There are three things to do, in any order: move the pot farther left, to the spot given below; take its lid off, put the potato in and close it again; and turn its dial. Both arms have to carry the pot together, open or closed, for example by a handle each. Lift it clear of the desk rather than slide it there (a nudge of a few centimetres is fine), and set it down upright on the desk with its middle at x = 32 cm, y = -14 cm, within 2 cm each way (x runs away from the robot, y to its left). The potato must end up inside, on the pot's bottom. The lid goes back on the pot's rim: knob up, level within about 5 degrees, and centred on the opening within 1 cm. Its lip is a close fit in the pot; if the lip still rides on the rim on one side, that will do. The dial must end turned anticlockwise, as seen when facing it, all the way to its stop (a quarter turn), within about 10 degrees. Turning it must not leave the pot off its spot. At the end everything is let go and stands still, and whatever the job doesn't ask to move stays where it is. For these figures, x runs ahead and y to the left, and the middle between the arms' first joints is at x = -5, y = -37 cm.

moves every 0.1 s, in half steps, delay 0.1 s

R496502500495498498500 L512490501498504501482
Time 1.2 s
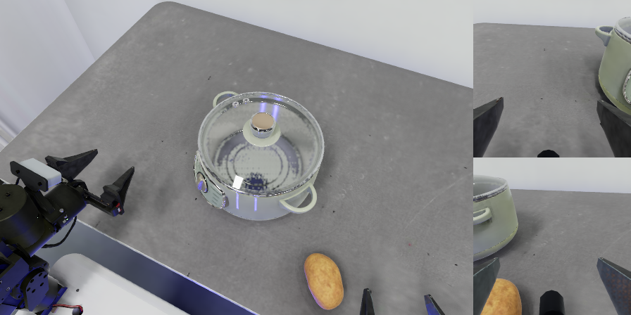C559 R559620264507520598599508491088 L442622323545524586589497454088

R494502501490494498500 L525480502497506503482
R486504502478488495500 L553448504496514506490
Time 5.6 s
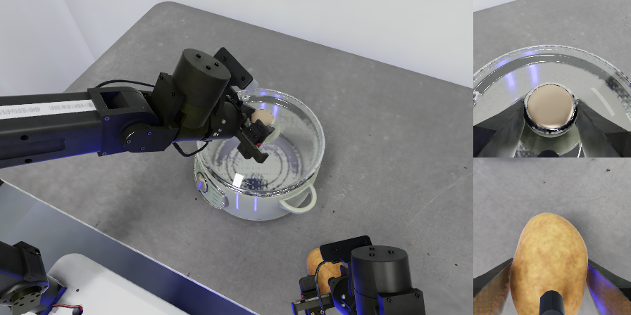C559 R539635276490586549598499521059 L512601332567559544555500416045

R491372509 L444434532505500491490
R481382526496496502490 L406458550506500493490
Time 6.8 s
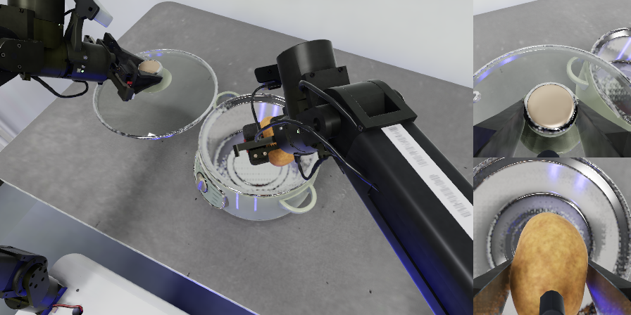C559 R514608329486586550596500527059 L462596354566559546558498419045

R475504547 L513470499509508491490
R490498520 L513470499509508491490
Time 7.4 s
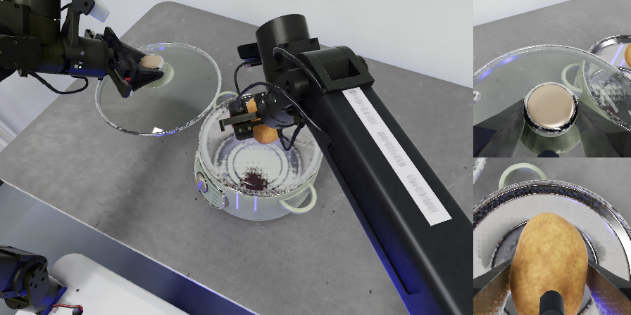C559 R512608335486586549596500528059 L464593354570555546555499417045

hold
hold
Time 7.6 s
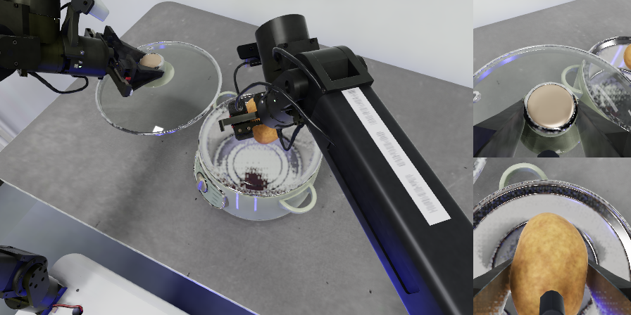C559 R511608335486586549596500528059 L464592354570555546555499417045

hold
hold
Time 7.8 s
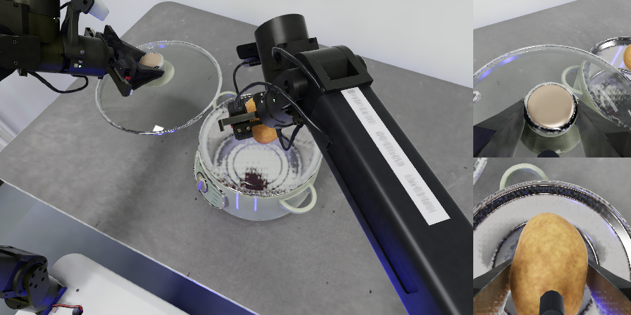C559 R511608335486586549596500528059 L464592354570555546555499416045

hold
R499514503
R497526508
R495560518
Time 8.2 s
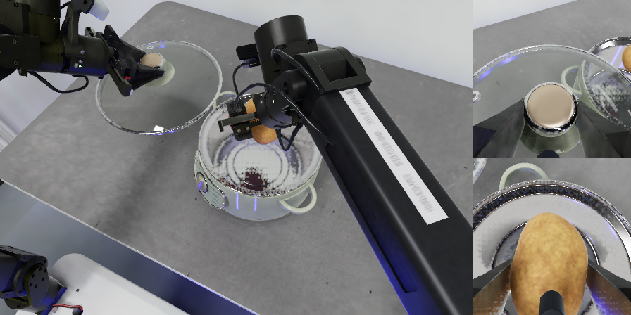C559 R511610335486586549596500528059 L464592354570555545555499416045

R494586525
R496600520
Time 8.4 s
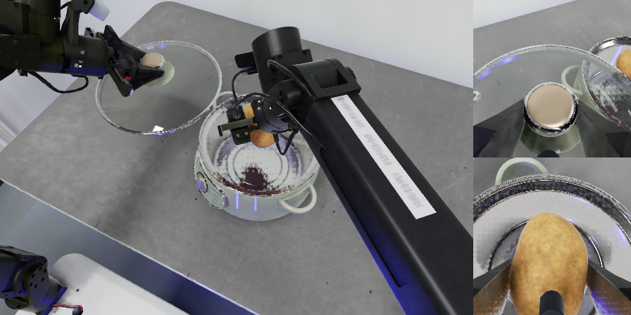C559 R510619337486587548596499528059 L464592354570555546555499417045

R498596514
R499568512
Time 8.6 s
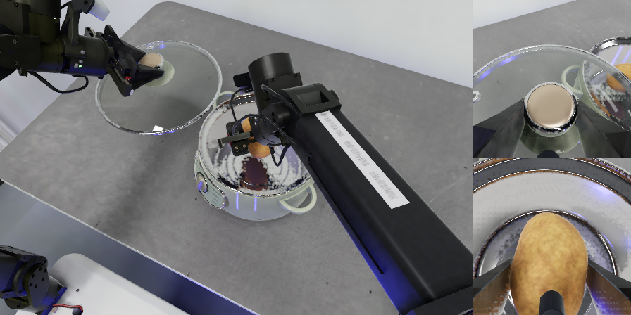C559 R510629337487587548596499528059 L464592354570555546555499417045

R498548510
R499532507
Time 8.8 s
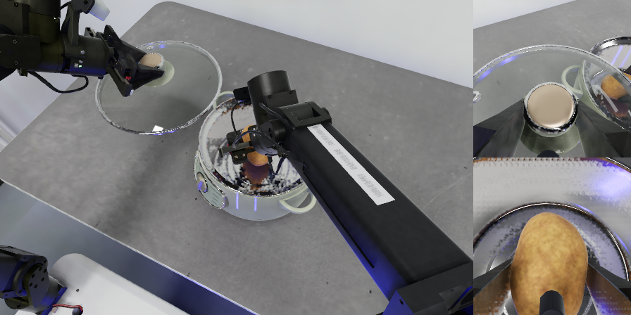C559 R510634337487587548596499528059 L464592354570555546555499417045

R501528506
R502518504503498501518
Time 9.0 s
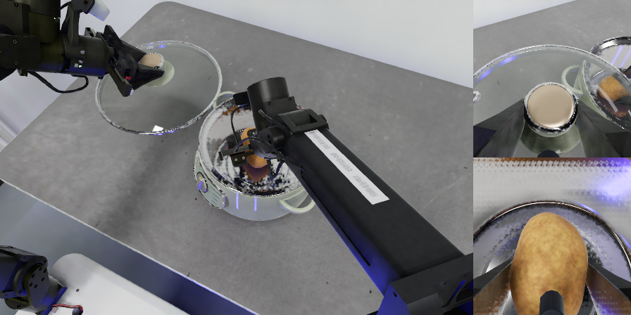C559 R510636338487586549596499528059 L464592354570555546555499417045

R501508502500498500518
R502504499500500500514
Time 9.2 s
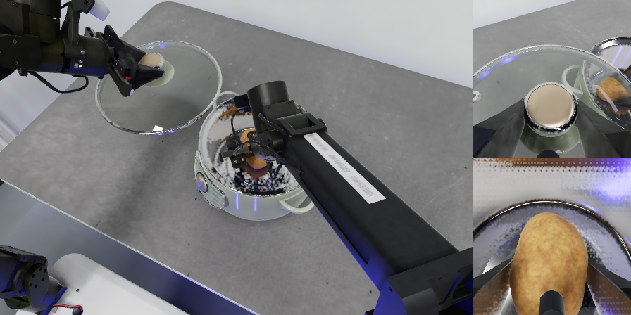C559 R510637338486586550596499528074 L464592354570555546555499417045

R504504498
R502504499
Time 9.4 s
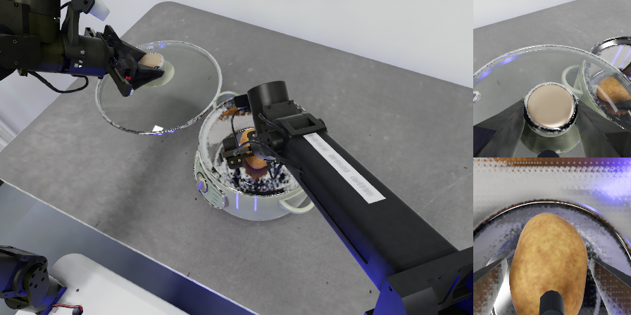C559 R510637338486586550596499528075 L464592354570555546555499417045

R501504497
hold
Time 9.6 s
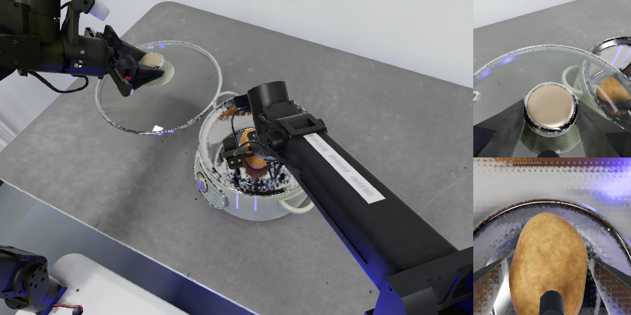C559 R510637338486586550596499528075 L464592354570555546555499417045

R503484497
R504464494
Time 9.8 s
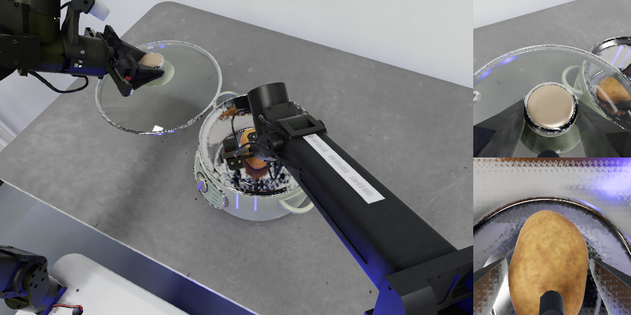C559 R510637338487586549596499528075 L464592354570555546555499417045

R505422487
R507386481
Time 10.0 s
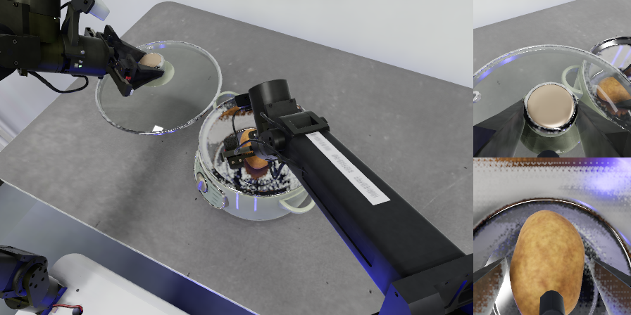C559 R511632337487586549596499528075 L464592354570555546555499417045

R508376470501502502500
R511384457500502504500
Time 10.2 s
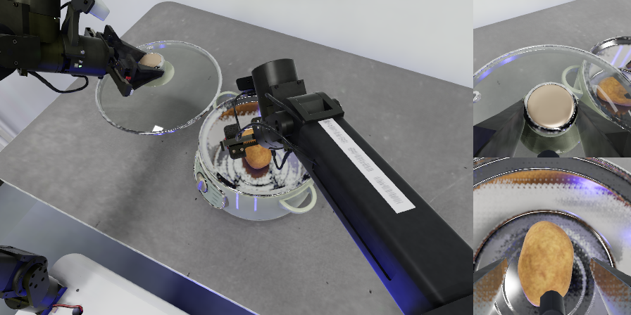C559 R512618336486585551596499527075 L464592354570555546555499417045

R520428429504514518464 L515502493
R531460406511526533464 L529504487
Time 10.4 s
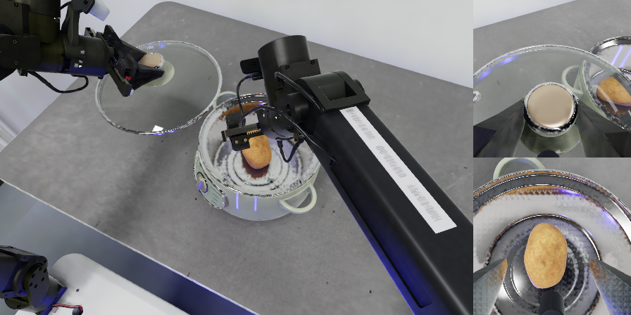C559 R514610326484583553597504523053 L465593353569555546555500417045

R537482395519536546478 L562506471498502501490
R539488394527542554500 L587508460
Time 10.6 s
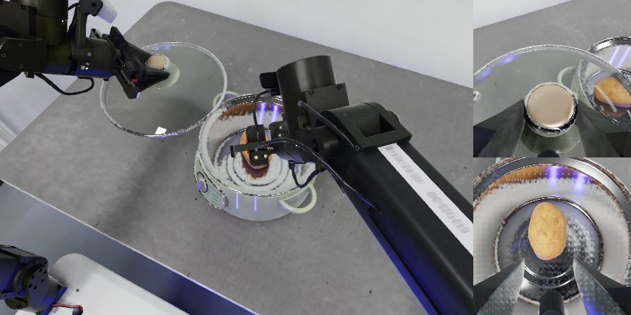C559 R518610317481580557598513515040 L470593351570556545554500416045

R541490393530544559500 L604512454496498502490
R539488394532546560500 L609510454497496503490
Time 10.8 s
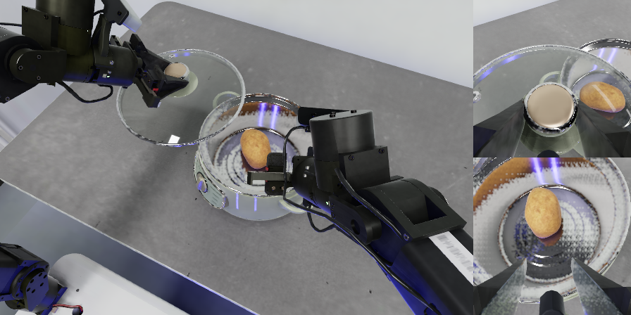C559 R522610305477571567596529502040 L481594345570557542552500414045

R532494417530546561500 L609510459497492503490
R528500436530548561500 L608508461499490503490
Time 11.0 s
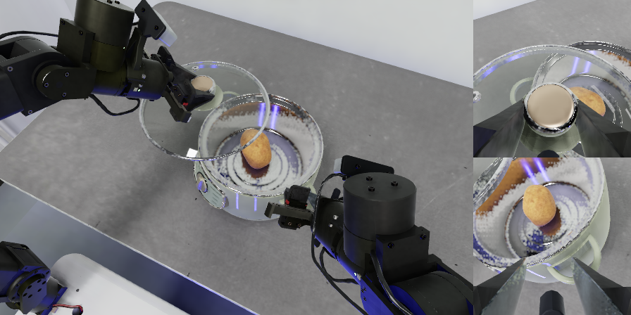C559 R525611295475560576588546493040 L492596340569560541551499414045

R522506461530548561500 L602510468503492501490
R520508476530550561500 L595518472504492500490
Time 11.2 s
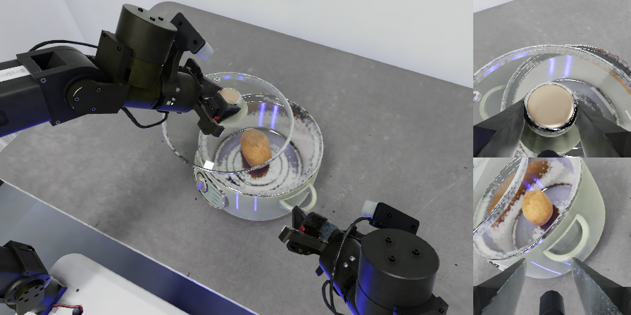C559 R528613290478548585577562485040 L503598335568561540551499414045

R515508493531550563500 L566518485504490498490
R513510500531550563500 L540512497504490498490
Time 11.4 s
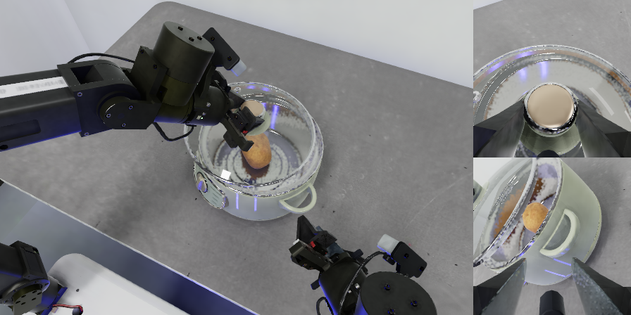C559 R528616288483538591561576479040 L510601331568562539551499414045

R510510508533550562500 L516498510505490497490
R512510512536550563500 L503492516507492497490
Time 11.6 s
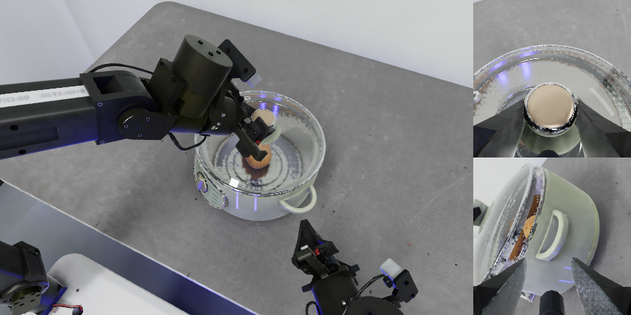C559 R529620289492528596543587478040 L513602330567562540552499414045

R512508512535548561500 L500490513505494497490
R511504510535548561500 L499490512505494497490
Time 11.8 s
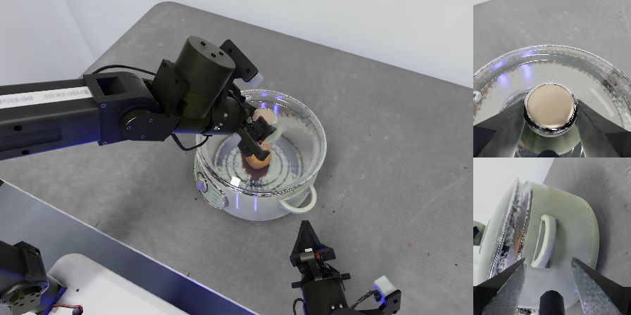C559 R529624290503520598525595480040 L513602331567562541552500415045

R510498507528536546500 L497492512504494498490
R511494504520526535500 L499492512504494498490
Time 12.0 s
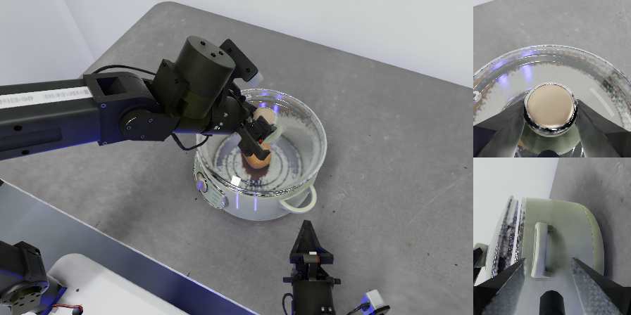C559 R530625291513513598508599486040 L513602331567562541552499415045

R508492503513514518500 L500494509504496498490
R504496500506506508500 L499494507
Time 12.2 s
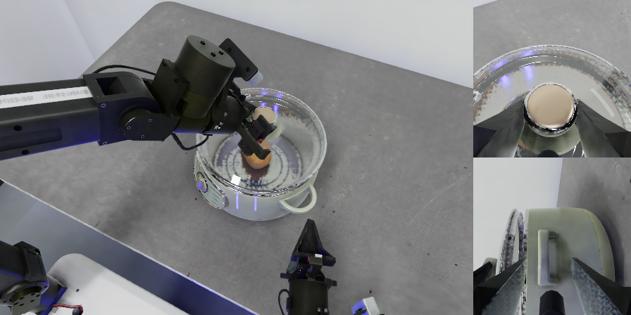C559 R530624291517509598501600491040 L513602332567561542553500416045

L500496504
hold
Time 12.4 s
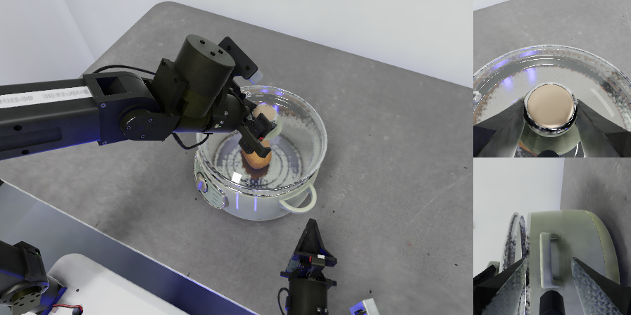C559 R530624291518508598499600492040 L513601332567561543554500416045

hold
hold
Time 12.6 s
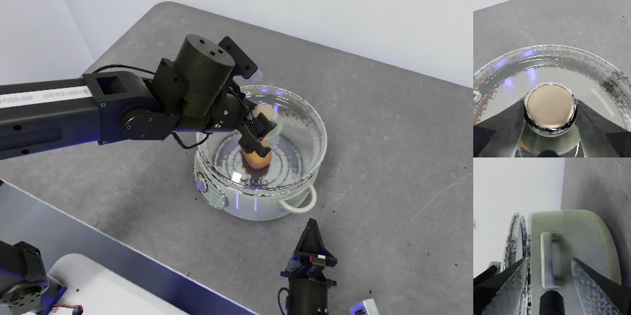C559 R530624291518508598499600492040 L513601332567560543554500416045

L500510500
L500518500
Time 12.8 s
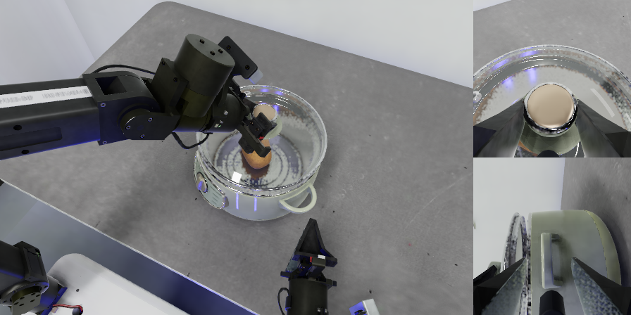C559 R530624291518508598499600492040 L513601332567560543554500416045

L500528500
L499536498
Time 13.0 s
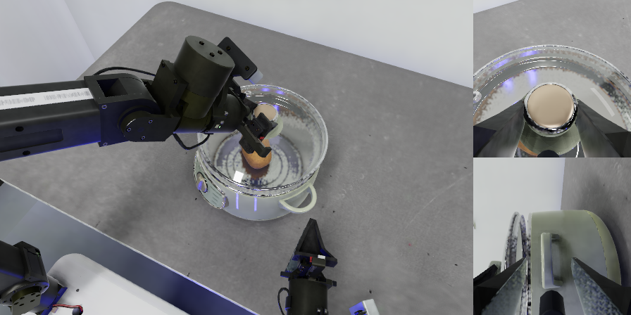C559 R530624291518508598499600492040 L513603332568560544554500416045

L499534498
L500528500
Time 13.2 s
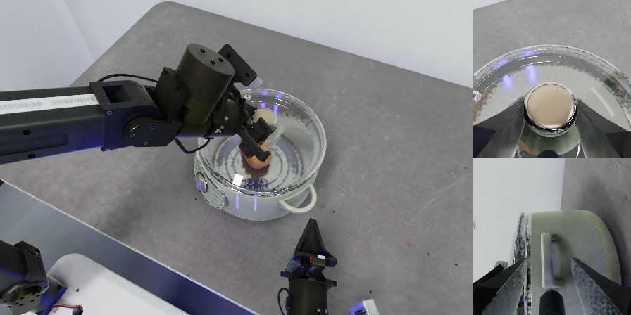C559 R531624291518508598499600492040 L513605332567560544554501416045

L500518500500500500519
L499512498498500501519
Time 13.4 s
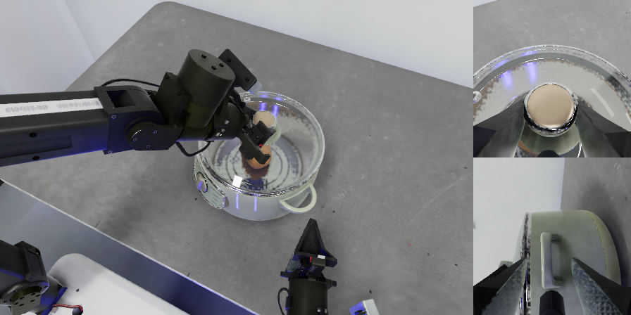C559 R530624291518508598499600492040 L513606332567559544554501416047

L499512498499500503516
L490536492492500512500
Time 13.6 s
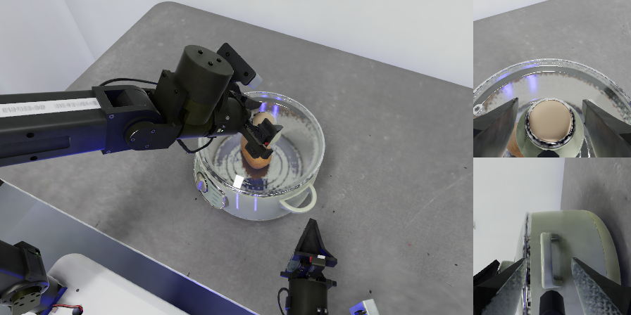C559 R530624291518508598499600492040 L515601334571554546554500416063

L486546489491500515500
L485546487491500515500
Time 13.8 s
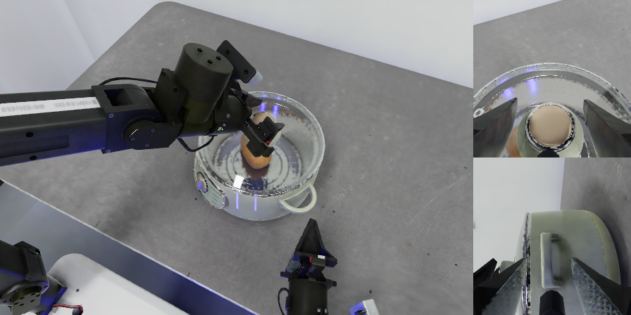C559 R531624291518508598499600492040 L514602334570555546554501416063

L487538491492500510500
L481514487494500507500
